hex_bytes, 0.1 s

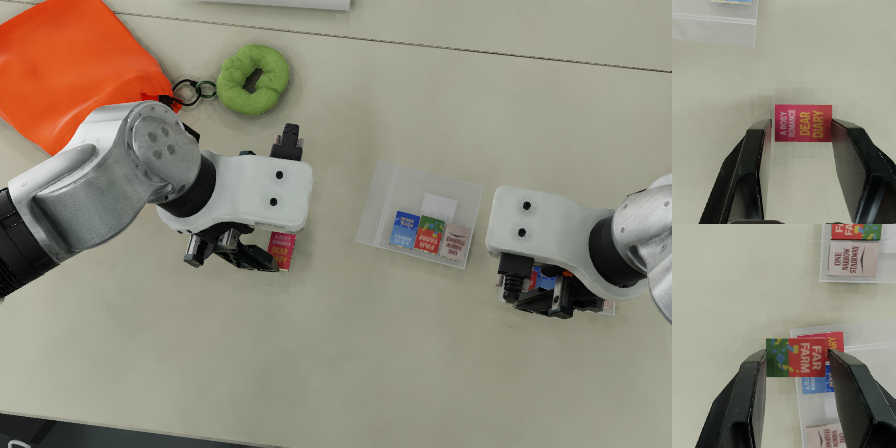R 155 639 198, -40 91 6, 23 4 97, 31. L -48 638 230, 51 85 -10, -19 -1 -98, 31. Camera 689, 0 93 36, 100 0 0

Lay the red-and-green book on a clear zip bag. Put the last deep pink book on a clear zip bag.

79F8227DA81F7FC7D1C2186F7A684E7F27F5824C09
